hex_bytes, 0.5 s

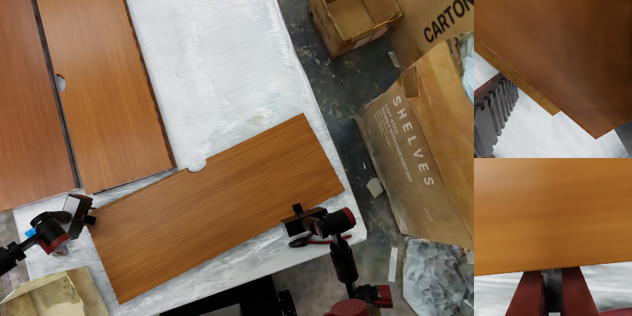R 210 1173 -40, -4 100 7, 94 1 33, 0. L -530 1168 -33, -2 100 1, -31 1 -95, 49. Camera 1191, 0 99 15, 100 0 0

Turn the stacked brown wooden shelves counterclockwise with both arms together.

89C9568098197F7844FFF93C8B57E080B80672E546
